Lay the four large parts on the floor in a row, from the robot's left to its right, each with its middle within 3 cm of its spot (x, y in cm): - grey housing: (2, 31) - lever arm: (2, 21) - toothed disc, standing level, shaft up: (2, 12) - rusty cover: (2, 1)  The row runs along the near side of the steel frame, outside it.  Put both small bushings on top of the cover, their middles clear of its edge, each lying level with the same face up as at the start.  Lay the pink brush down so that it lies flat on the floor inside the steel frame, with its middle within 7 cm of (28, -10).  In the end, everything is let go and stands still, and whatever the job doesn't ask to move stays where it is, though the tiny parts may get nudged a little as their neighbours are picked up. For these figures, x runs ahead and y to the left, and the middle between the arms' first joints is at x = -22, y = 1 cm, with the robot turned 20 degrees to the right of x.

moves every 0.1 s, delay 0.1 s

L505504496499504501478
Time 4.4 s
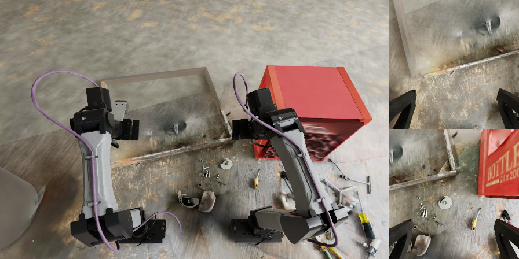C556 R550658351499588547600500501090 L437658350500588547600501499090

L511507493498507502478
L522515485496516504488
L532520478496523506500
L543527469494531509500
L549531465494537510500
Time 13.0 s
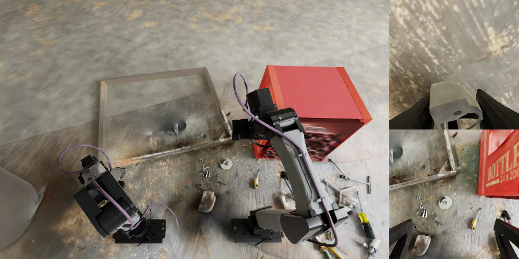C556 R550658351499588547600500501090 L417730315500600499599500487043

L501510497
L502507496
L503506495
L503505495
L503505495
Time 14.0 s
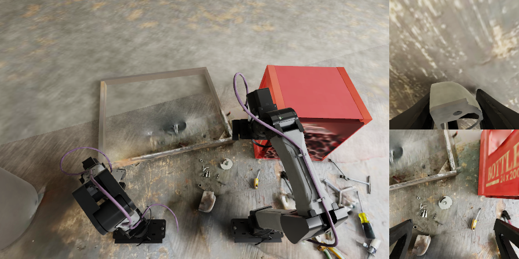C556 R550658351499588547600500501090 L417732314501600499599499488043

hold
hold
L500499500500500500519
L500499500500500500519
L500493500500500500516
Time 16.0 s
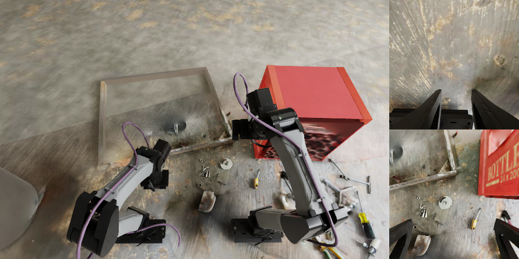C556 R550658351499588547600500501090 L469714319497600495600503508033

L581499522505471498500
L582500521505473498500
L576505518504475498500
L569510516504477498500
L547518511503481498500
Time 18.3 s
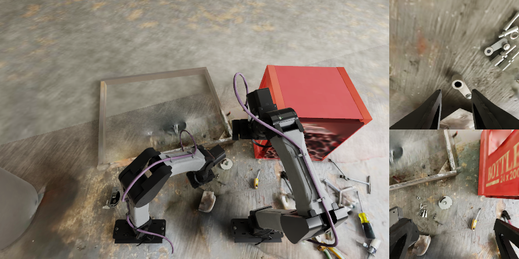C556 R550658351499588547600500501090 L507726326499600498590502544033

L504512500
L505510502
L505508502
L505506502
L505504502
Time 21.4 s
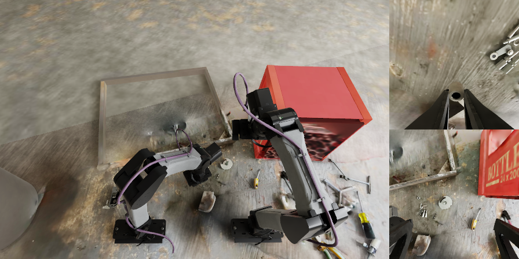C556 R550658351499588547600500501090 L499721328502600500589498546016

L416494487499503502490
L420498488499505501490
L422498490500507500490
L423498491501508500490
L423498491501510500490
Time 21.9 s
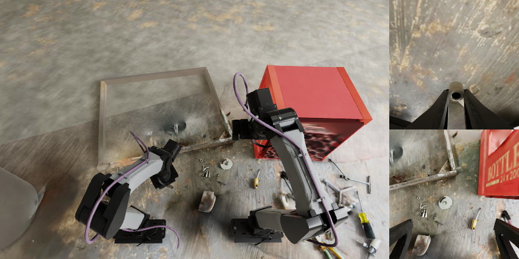C556 R550658351499588547600500501090 L464721324501600499585500552016

L429502490501511500490
L434505491501513500490
L450512493501514500490
L463516498502514500490
L480517503503514501490
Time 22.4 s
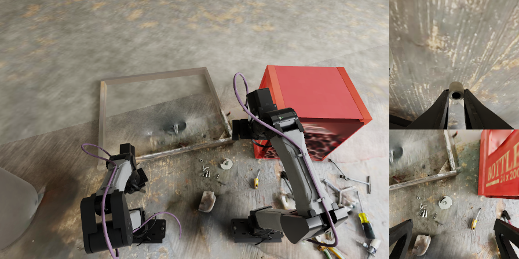C556 R550658351499588547600500501090 L440724319502600497585500553016

L490517506503511501490
L494512509504508501490
L495508509504505501490
L495505509504503501490
L496503507504502501490
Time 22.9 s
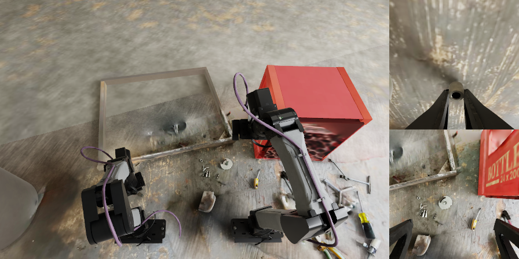C556 R550658351499588547600500501090 L437730319502600497590500544016

L497502505503501501490
L497500504503501501490
L497499504
L497499504
L497499504
L497499504
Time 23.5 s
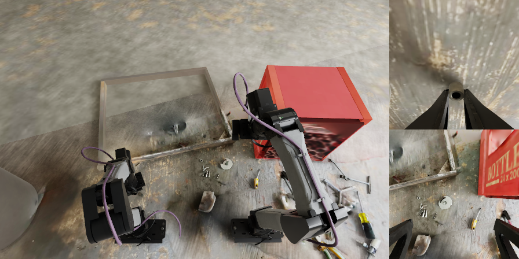C556 R550658351499588547600500501090 L437731319502600498590500544016

L498499503
L498499503
L499499502
L499499502
hold
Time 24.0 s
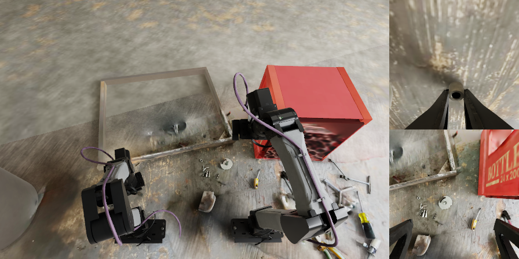C556 R550658351499588547600500501090 L437731320501600499590499543016

hold
hold
hold
L501499499499500500514
L501498499499500500514
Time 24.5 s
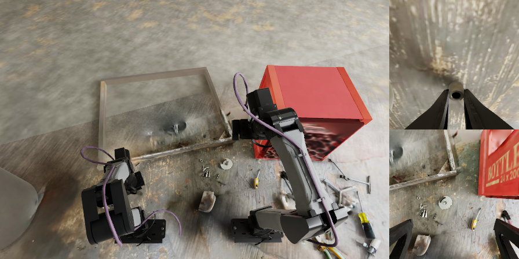C556 R550658351499588547600500501090 L436731320501600500590499543017

L501491499499500500511
L500484499
L505469500500502500500
L510458501500505500500
L533460496499511500500
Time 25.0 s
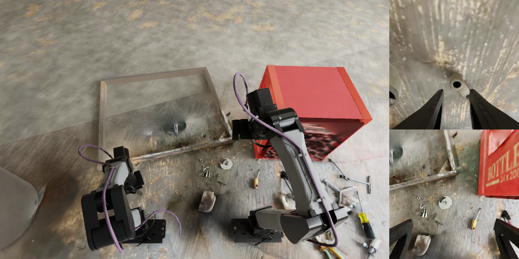C556 R550658351499588547600500501090 L437723321500600502591499541028

L555468489497516499500
L572482481495517498500
L575488479495514499500
L575491483496511499540
L576492488498509500540
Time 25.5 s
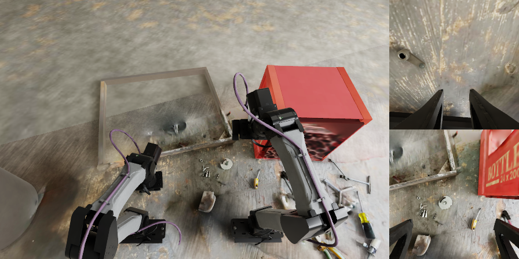C556 R550658351499588547600500501090 L464715316500600500600500507047

L577493491499508500528
L579494492500509499507
L581494494501509498500
L583494495501511497500
L579500495501511497500
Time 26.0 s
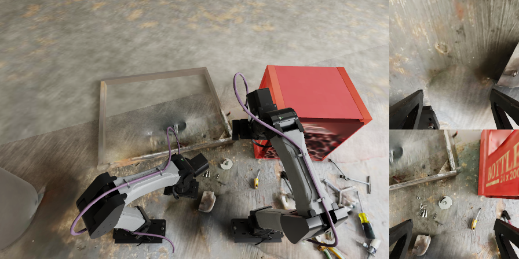C556 R550658351499588547600500501090 L495713311498600499598502482074

L573505494500512498500
L551517495500509499500
L534525497499507499500
L517524498499503499500
L510520500
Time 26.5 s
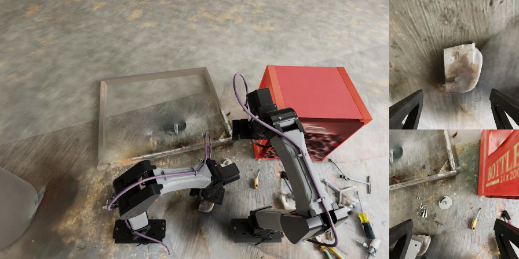C556 R550658351499588547600500501090 L515718309499600500595501469074

L505514499
L503511498
L502509497
L501508497
L500508497
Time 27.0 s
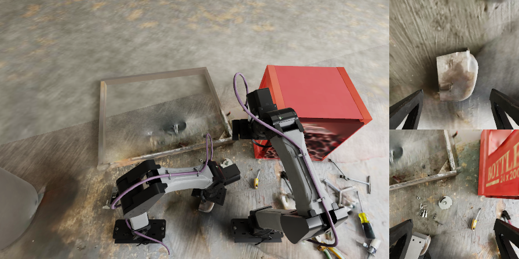C556 R550658351499588547600500501090 L516719310501600501595499469074

L500508497
L500507497
L500504497
L500501498
hold
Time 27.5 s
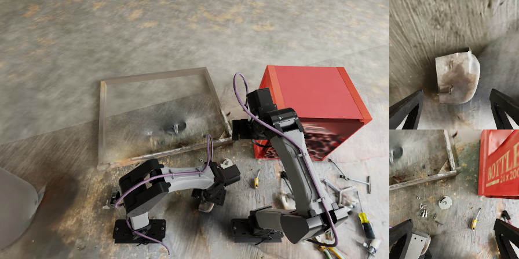C556 R550658351499588547600500501090 L516721309499600499595500469074

hold
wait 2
L501505499
L501511498
L501516498
L501519499
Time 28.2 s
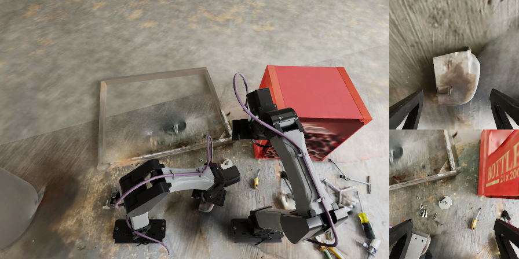C556 R550658351499588547600500501090 L515724308499600498595500468074

L503519500
L504517501
L504514501
L504511502
L504506502
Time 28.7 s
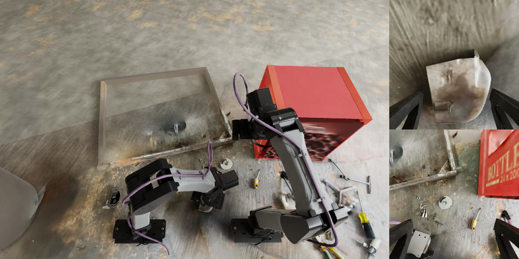C556 R550658351499588547600500501090 L515730308499600498595501468074

L503503501
L502501501
hold
hold
hold
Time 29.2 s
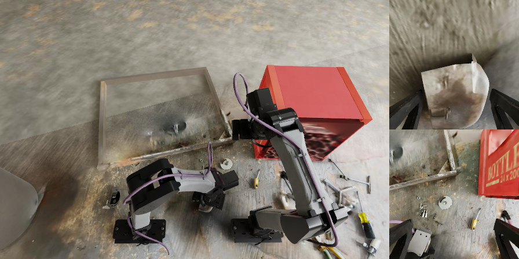C556 R550658351499588547600500501090 L516731308500600499595500468074

L500501500500500500462
L500501500500500500462
L500501500500500500479
L500501500500500500484
L500500500500500500484
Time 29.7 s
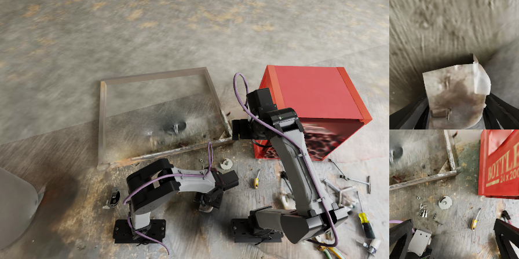C556 R550658351499588547600500501090 L516731308500600499595500468053

L500500500500500500484
L500498500
L500496500
L500484500
L500473500
L486465512
L476458526
L458465542
L445477551
L440492550501504500490
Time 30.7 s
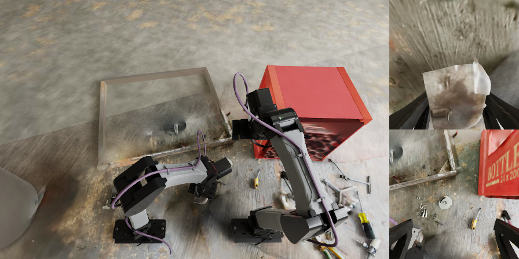C556 R550658351499588547600500501090 L506722320501600499596499474053

L439501545500507501490
L453507537501509500490
L466510532502509499490
L483513521503509498490
L493517513503508499490
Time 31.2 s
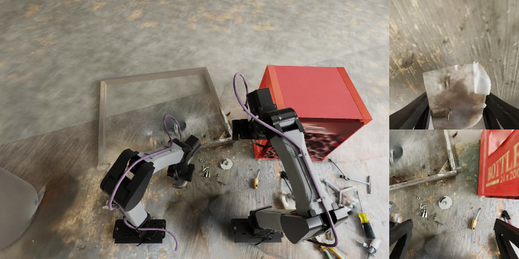C556 R550658351499588547600500501090 L486726334500600497596500473053

L499514508503506499490
L500510508503504499490
L501505509503502499490
L500503507503501499490
L499502506
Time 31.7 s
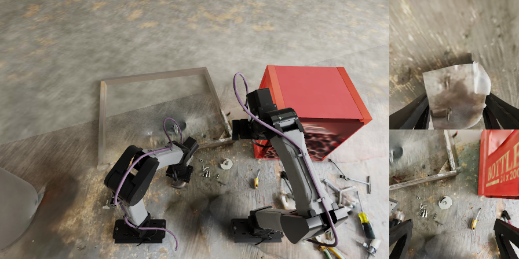C556 R550658351499588547600500501090 L486731334500600497595499469053

L498500505
L498500504
L498500504
L498500504
L498500504
L498500504
L498500504
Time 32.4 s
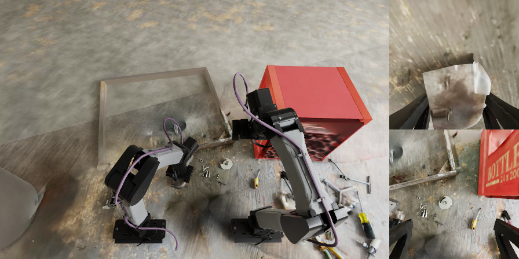C556 R550658351499588547600500501090 L486731334500600497595499468053

R504504495500499500460 L498499503502500500520
R508507491500498500460 L498499503502500500520
R517515481500496500460 L498490503501500500515
R523519473500494500477 L500480503
R531526463500490500486 L497464502502500500500
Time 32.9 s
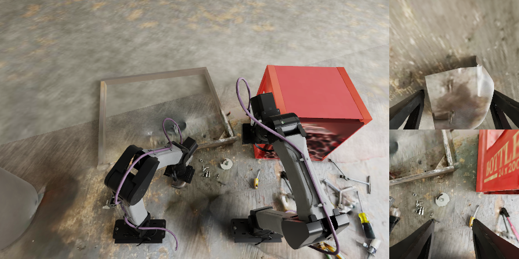C556 R555663346500589545600499501031 L485731334500600497595499468071

R534531458501487501500 L495449502505499499500
R538536457501484501500 L476442497508498498518
R538538459501480500500 L457443490508497498518
R540539467501477500500 L437454482508496500510
R540541473501473500500 L428467474506497501500
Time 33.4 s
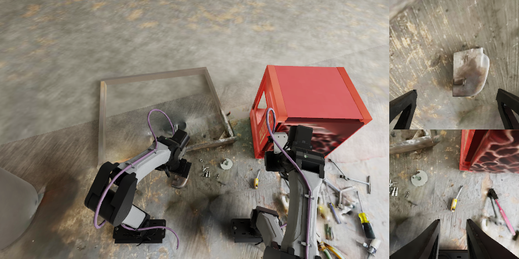C556 R574677329500590544600499502028 L478714336505599509596498473088

R542541481502471501500 L426477470505499502500
R544541488502469501500 L428479471505501501500
R549540497504470500500 L431479473506503499500
R554538503506471499500 L434479474507506498500
R554542506506474498500 L440479476507508497500
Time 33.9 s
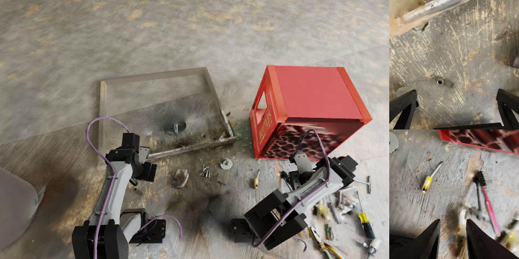C556 R597695320488592537598505520028 L443704327500598520599502489089

R554543508506477497500 L446479479508511496500
R546544509506480495500 L455476487510513496500
R538546509506483495500 L461475494512514497500
R522542507505487496500 L475479500511514498500
R511538505504491498500 L485482503510513499500
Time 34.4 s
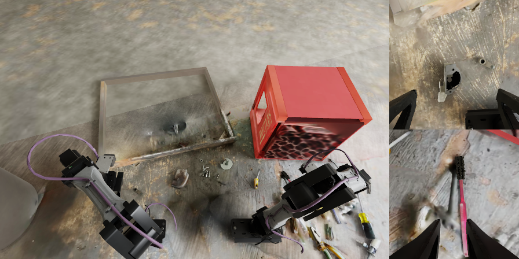C556 R617717321480592535590503544028 L416698317503596526600499493089

R502527503504494499500 L496485506508511499500
R497519501503497501500 L502487507507508499500
R495510500502498502500 L505488507506505499500
R493505500501499503500 L505489507505503499500
R491504499501499505500 L504489507505502499500
